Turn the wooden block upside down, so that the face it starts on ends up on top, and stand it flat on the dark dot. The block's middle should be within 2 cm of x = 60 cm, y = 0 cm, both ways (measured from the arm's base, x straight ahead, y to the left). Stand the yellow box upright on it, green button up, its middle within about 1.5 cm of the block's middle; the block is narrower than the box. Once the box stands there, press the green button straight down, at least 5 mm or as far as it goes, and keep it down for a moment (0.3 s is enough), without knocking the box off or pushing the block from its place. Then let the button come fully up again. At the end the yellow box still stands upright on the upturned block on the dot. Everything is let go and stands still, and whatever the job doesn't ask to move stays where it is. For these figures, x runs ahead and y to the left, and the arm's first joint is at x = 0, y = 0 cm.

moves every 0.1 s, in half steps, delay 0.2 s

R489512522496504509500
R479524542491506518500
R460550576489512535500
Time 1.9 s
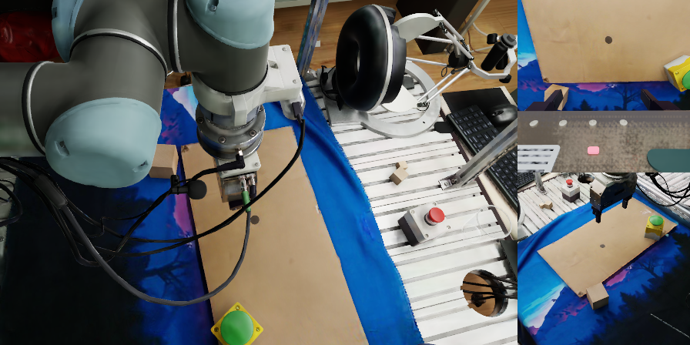C563 R498645319500600502477498597111

R446570601485518550500
R434590617487522563500
R426604623487526572500
R420616621490526577500
R416622617492528578500
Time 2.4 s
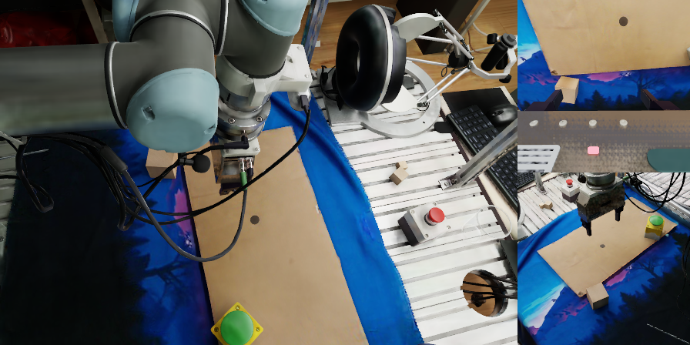C563 R492653331480598498485499599111

R412626605495526579500
R408628596497526578500
R412616574499520564500
R420600554499514550500
R441570534498508532500
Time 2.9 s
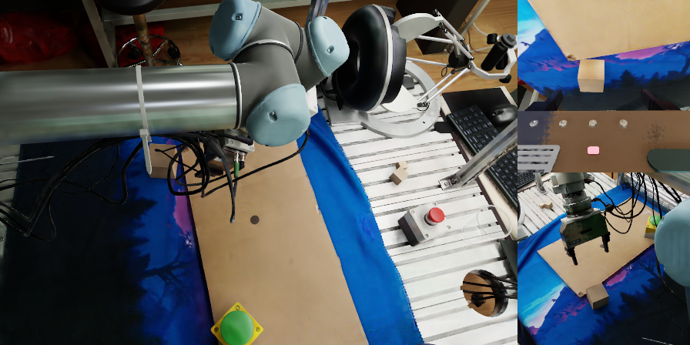C563 R479672347443582500499499600111

R461546520499504521500
R476526510499502512500
R488512506
R493506504
R496504502
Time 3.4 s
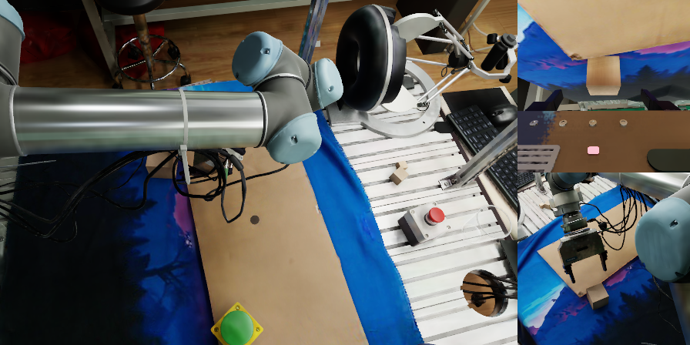C563 R471682353430571503503500600111

hold
hold
hold
hold
hold
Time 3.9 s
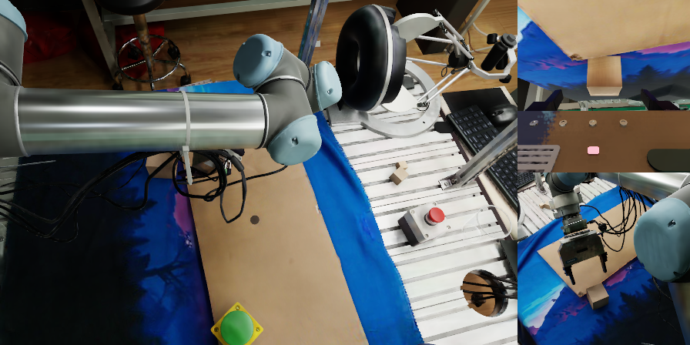C563 R470683353429570503504500600111

hold
R478522500
R455546500
R439562499
R430568500
R437562500
R446552500
R461538502
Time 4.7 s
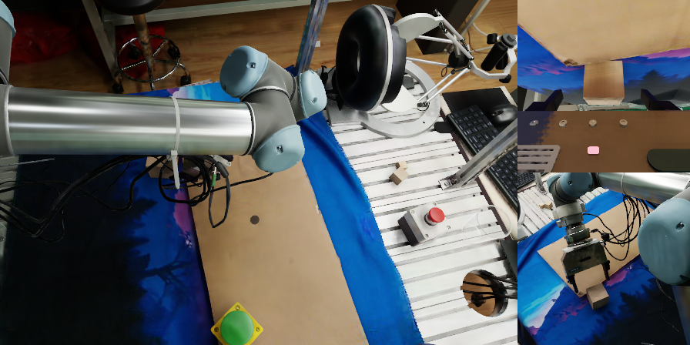C563 R465689353429570502504500600111

R471526501
R483516502
R489508501
R494502501501500497487
R498500501501500497487
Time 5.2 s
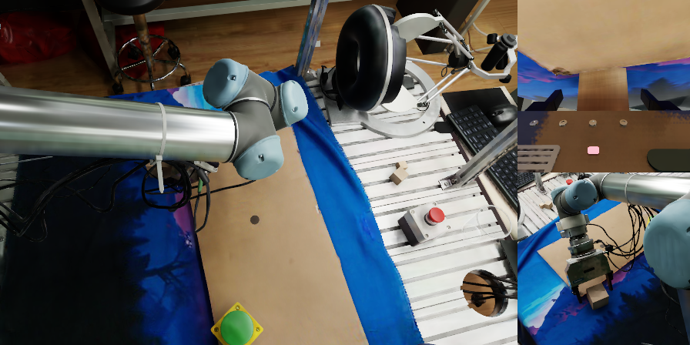C563 R458696353429570502504500600111

R498498501501500497460
R501498502500500500460
R501498502500500500460
R501498502500500500460
R502498499500500500460
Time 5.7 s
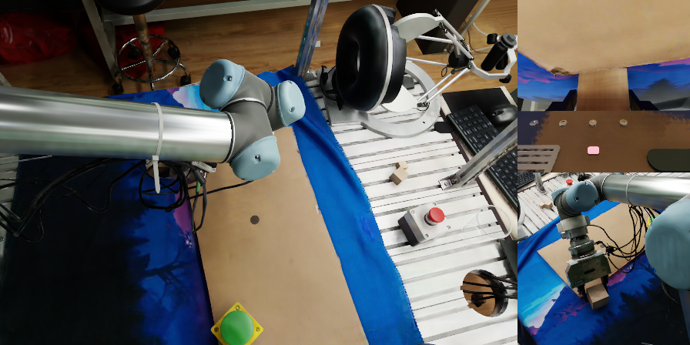C563 R457696353429571503504500600064

R502498499500500500460
R502500499500500500460
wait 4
R504478498499500494490
R507454496500500487490
R528434484499500462490
R545420475498500443490
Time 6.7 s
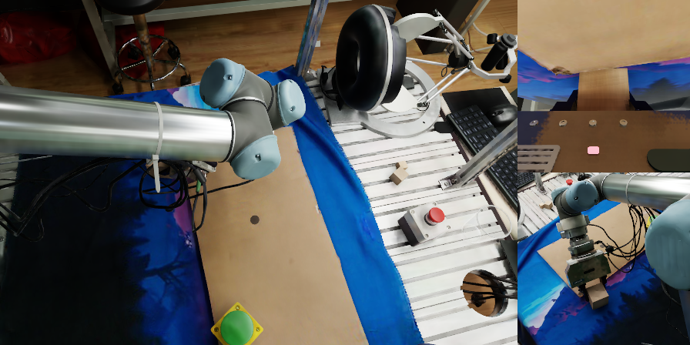C563 R457695353430571502504500600060

R570428460496500426490
R588436448497500414490
R605450438497502410490
R618462431498502407490
R628474426498502407490
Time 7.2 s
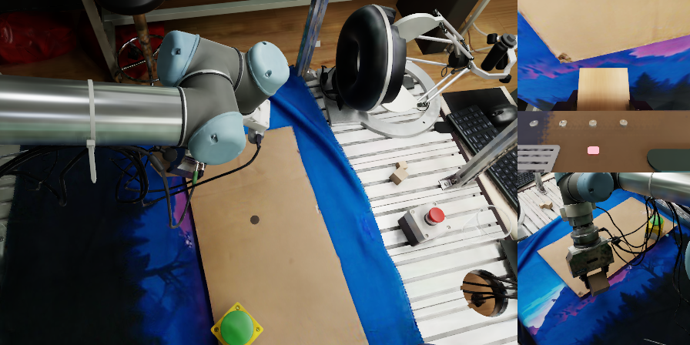C563 R465686349453588501503500600060

R634482423496500408490
R636490420496500408490
R638494419496500408490
R635502418496500408490
R634508419495502406490
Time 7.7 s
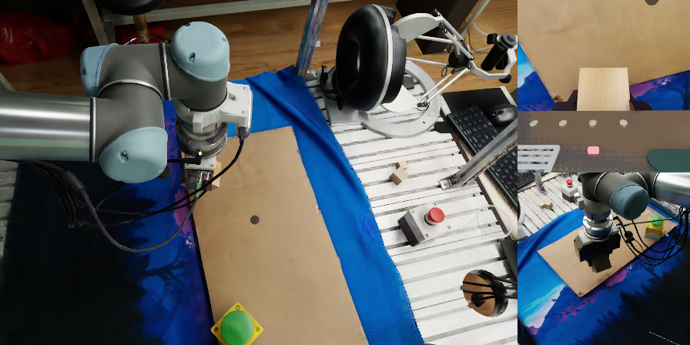C563 R485682338500600500503500600060

R625518423497502405490
R618526427497502405490
R595536440496500412490
R576544450496500421490
R549546464498500443490
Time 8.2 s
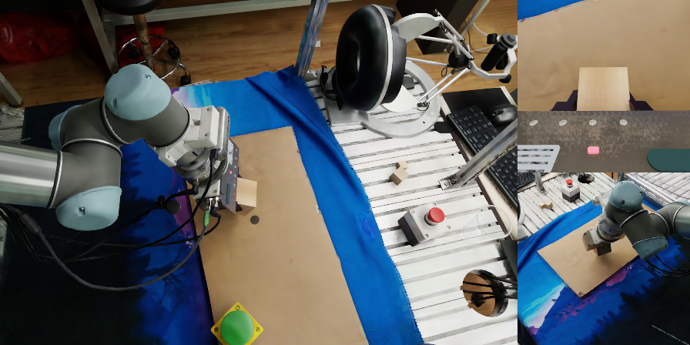C563 R505685326547588498504500600060

R528544475499500462490
R512536485499500480490
R504530491500500491490
R502520495
R499514498
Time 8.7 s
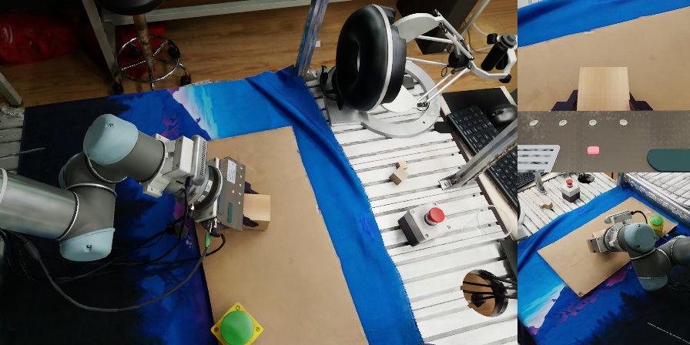C563 R513691321570572497504500600060

R499508498
R498506501
R497506499
R497506499
R496506500
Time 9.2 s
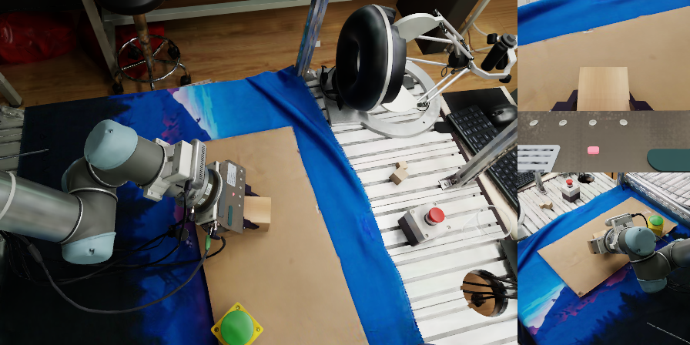C563 R514693321571571497504500600060

R496504500
R496504500500500500536
R496504500500500500536
R497504499500500500532
R498502501500500500513
hold
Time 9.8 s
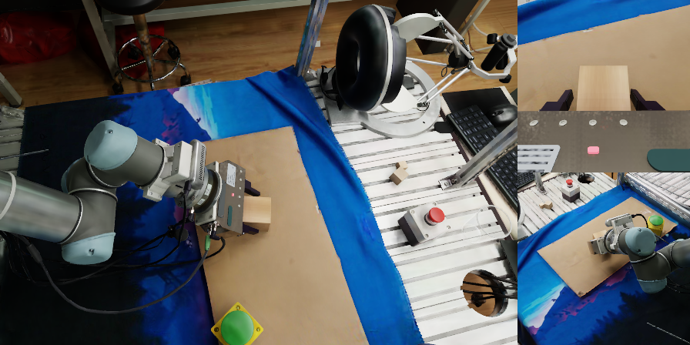C563 R514693321571571497504500600088

hold
hold
R503500501499500516500
R503498501500500531500
R503498501502500557500
R503494501503500577500
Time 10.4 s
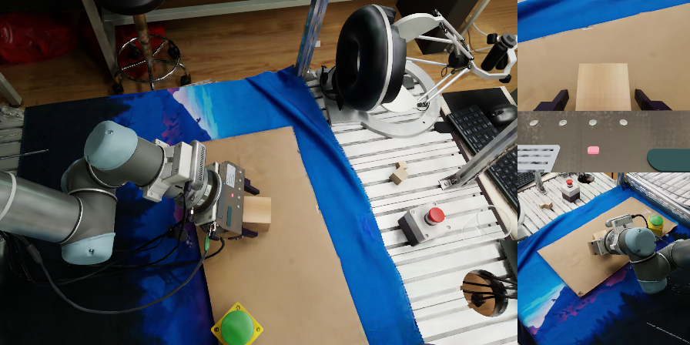C563 R513694321569572497504500600094

R497494499504500592500
R495492498504500601500
R490490498504500606500
R488492499504500610500
R488490499505502612500
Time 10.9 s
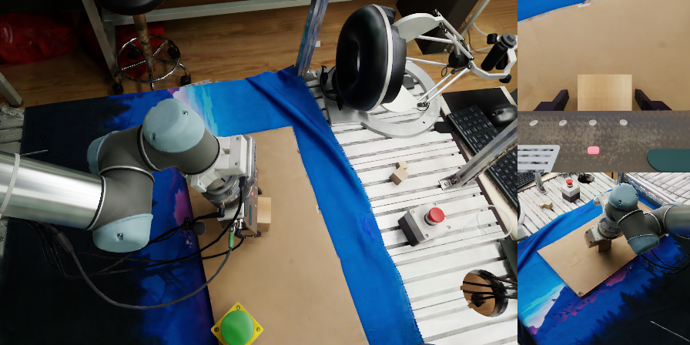C563 R514695321537593498503501600094

R488490499504502614500
R488488499504502614500
R488488499504502614500
R490488498505500607500
R490490498505500603500
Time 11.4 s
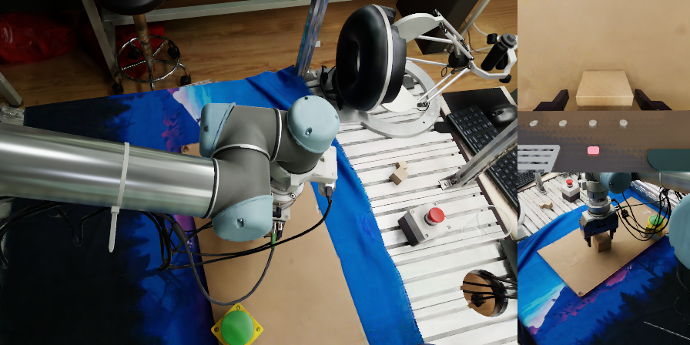C563 R513695321481598500504501600094

R493490499505500585500
R495492498504500570500
R496494500504502547500
R496496500501502529500
R497498499501502515493
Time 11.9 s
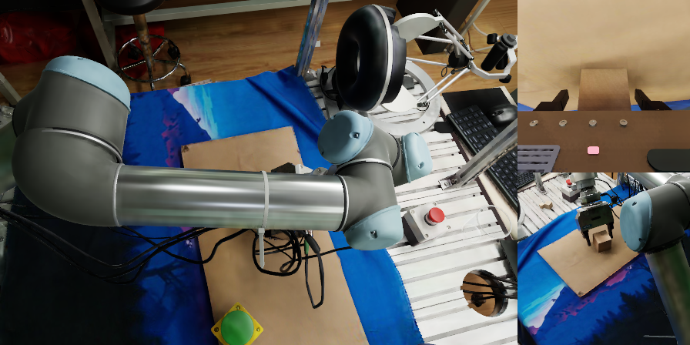C563 R513694321436577502503500600094

R497498499499500507493
R499498498500500504460
R499498498501500502460
R500498500500500500460
R500498500500500500460
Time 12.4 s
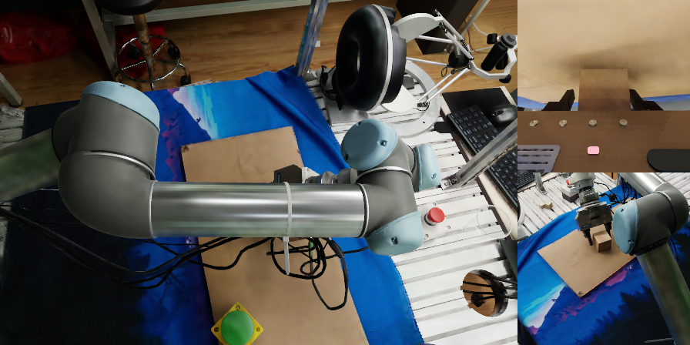C563 R512694321429571502504500600068

R500498500500500500460
R500498500500500500460
hold
hold
hold
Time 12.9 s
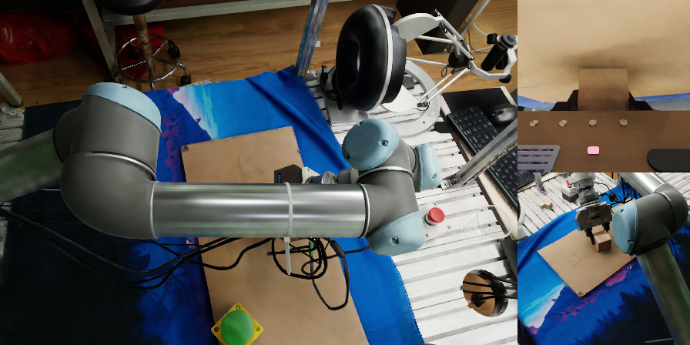C563 R512693321429570502504500600060

hold
R500490500499500489490
R500480500499500480490
R500472500499500458490
R502466499498500438490
R502468499499500422490
R500472500498500411490
R501476502498500407490
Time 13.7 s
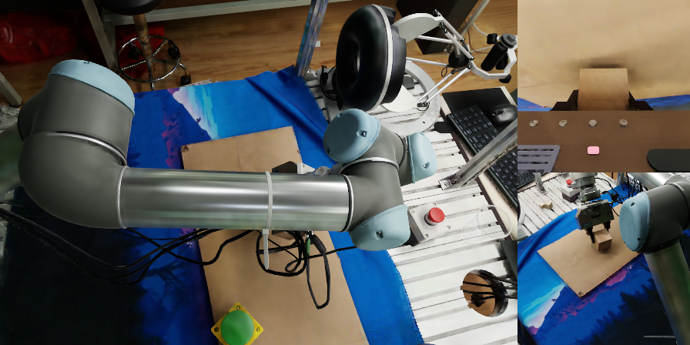C563 R513691321440580502504500600060

R499480503496500403490
R499484503496500403490
R499488503496500403490
R498492501496500403490
R498494501496500403490
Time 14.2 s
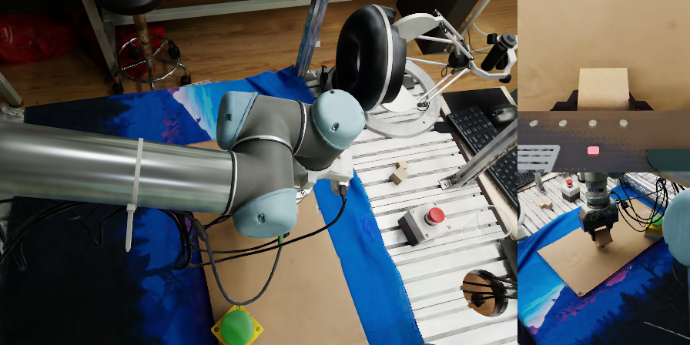C563 R513688321484599501504500600060

R498496501496500403490
R498498501495500402490
R496504502496500403490
R496508502497500405490
R495512503498500420490
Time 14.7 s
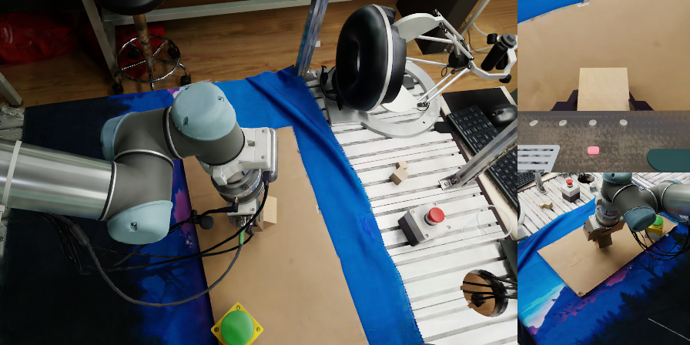C563 R514689321534594498504500600060

R492514502498500434490
R492516502500500455490
R492516502500500473490
R494512501499500485490
R496508502499500494490
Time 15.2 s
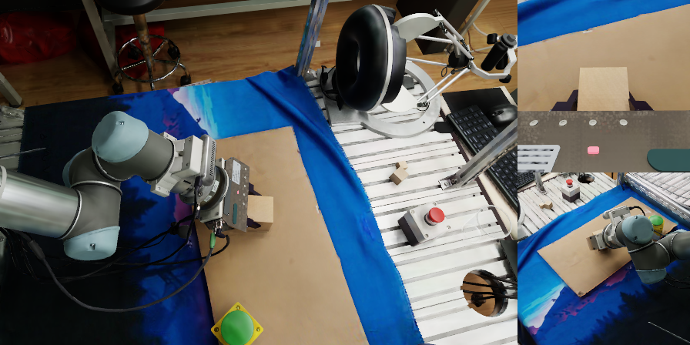C563 R514691321567574497504500600060

R496506502
R498504501
hold
hold
hold
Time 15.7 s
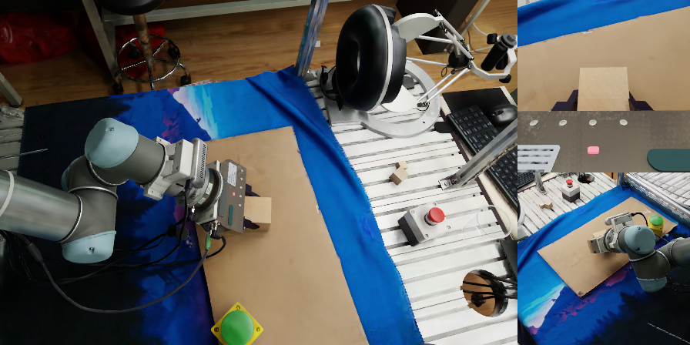C563 R514692321570571497504500600060

hold
R498500501500500500536
R498500501500500500536
R498500501500500500532
R500500500500500500512
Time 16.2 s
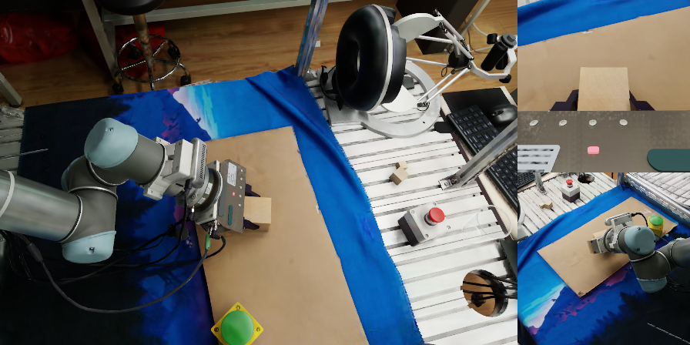C563 R514692321570571497504500600072

hold
hold
hold
R502470499501500502511
R501442497501500506511
R497400477501500524514
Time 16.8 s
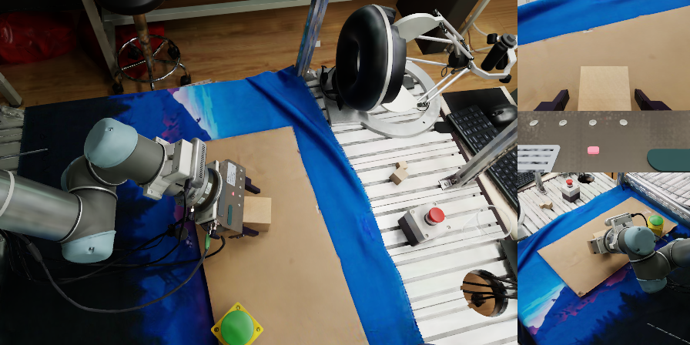C563 R514693321570571497504500600095

R493368454502500539508
R483368419499486552505
R472376388499472559500
R466400362497452560500
R461420347495438561500
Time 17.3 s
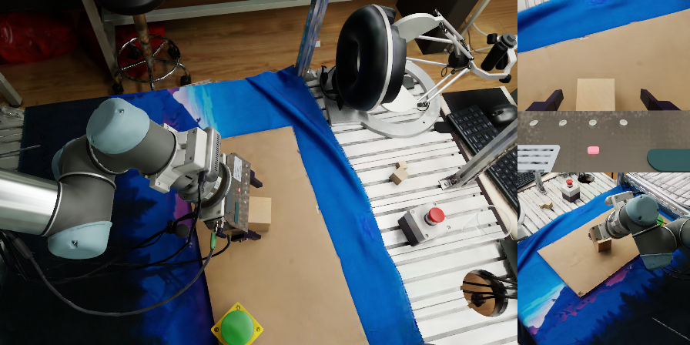C563 R514680316559581498502501600110

R459440335493428557500
R459454330490422555500
R459470326485418550500
R460484325482414548500
R463500330478412545500
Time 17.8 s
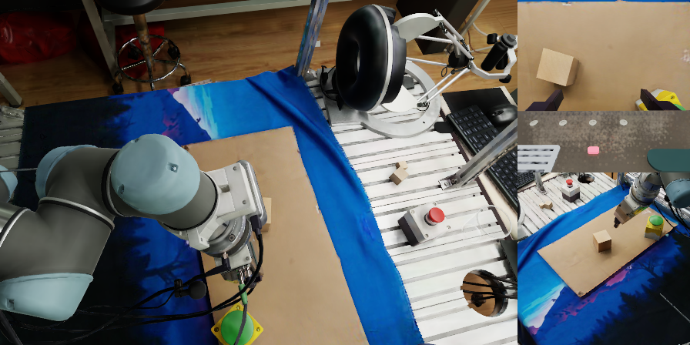C563 R508669293530595507471502596110

R466514336473412543500
R472532366477426534500
R478546395483442524500
R485540431489464514500
R492528457495478507500
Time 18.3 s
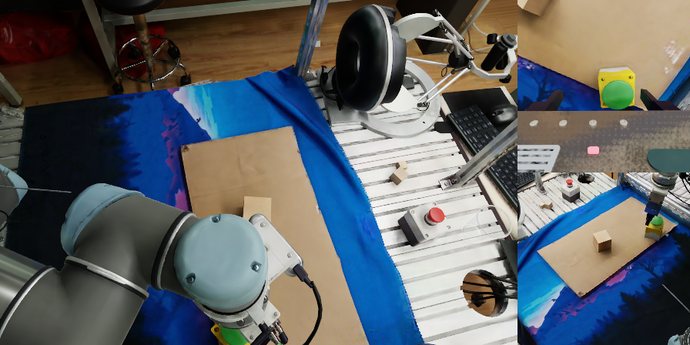C563 R503669269505600503432501574110

R497516477497490504500
R498510487
R499506494
R498504496
hold
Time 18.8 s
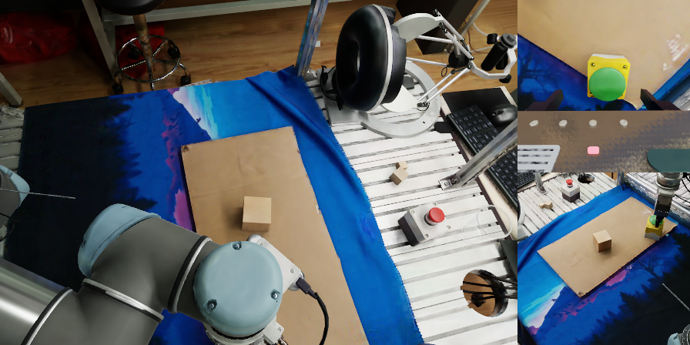C563 R502673262500600500424500565110

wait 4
R504530500
R506560499500504500500
R506582499
R506594499
R503584501
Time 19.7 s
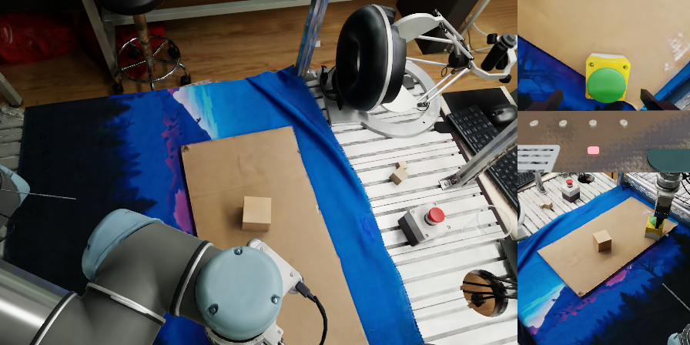C563 R502677262500600500424500565110

R503572501
R501554502
R501538502
R501524502
R501514502
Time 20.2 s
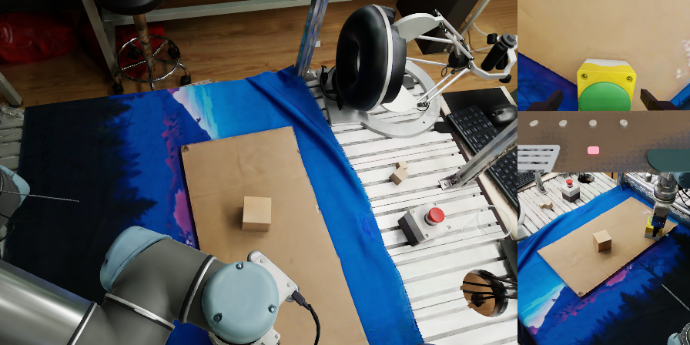C563 R502688261500600500425500566110

R501508502500500500495
R501506502500500500495
R499502503500500500460
R499500503500500500460
R501500502500500500460
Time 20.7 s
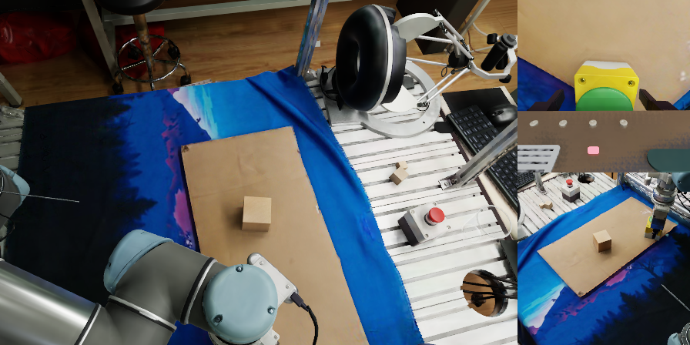C563 R503691261500600500425500566101

R500498500500500500460
R500498500500500500460
R500498500500500500460
R500498500500500500460
hold
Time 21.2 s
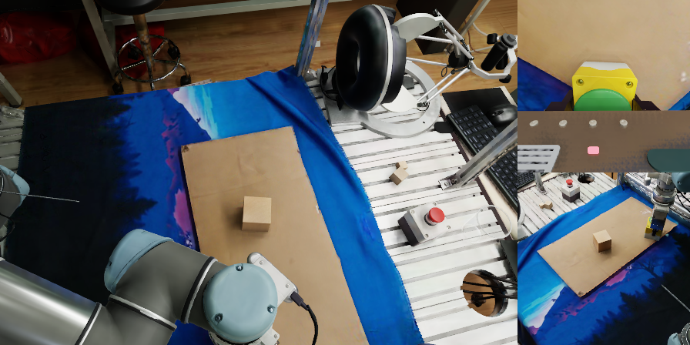C563 R503691262500600500425500566072

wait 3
R502474504
R503448510
R508412543
R513386574
R520384615
R525392647
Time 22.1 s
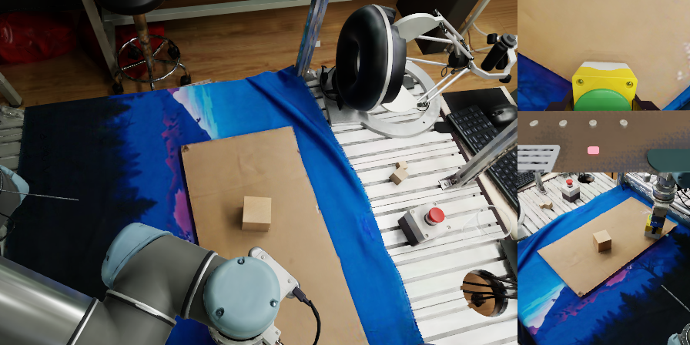C563 R503686263499600500425499566072

R529412672
R532430686
R533452697
R533470701
R532494690
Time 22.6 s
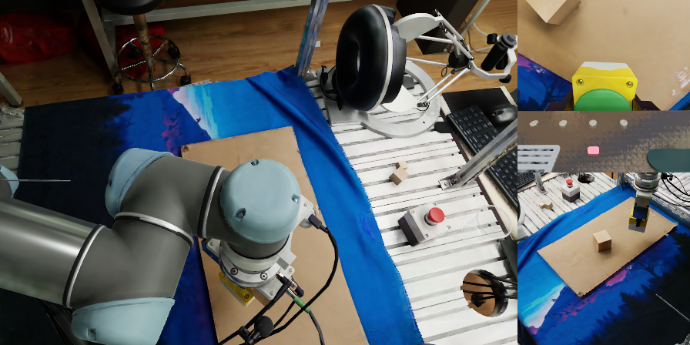C563 R507671285500600500425500566072

R529510680
R524526645
R519536613
R513540574
R510542546
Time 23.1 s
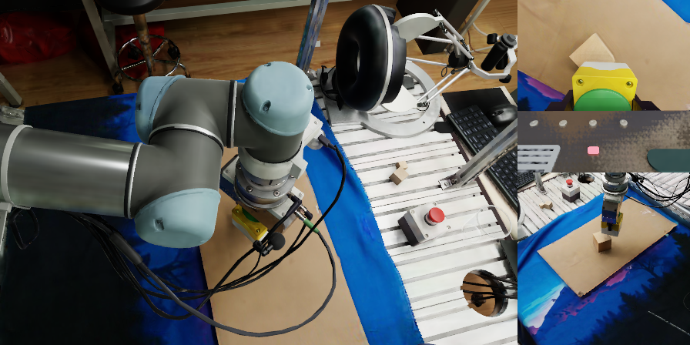C563 R511670313500600500425500566072

R506536524
R502532513
R500524504
R501516502
R500512500
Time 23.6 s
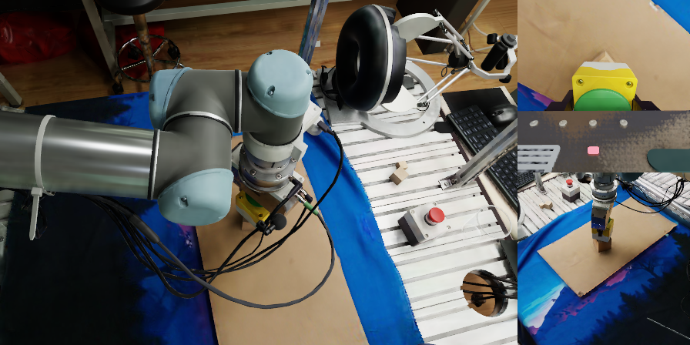C563 R512674320500600500425500566072

R500508500
R500508500
R500506500
R500504500
hold
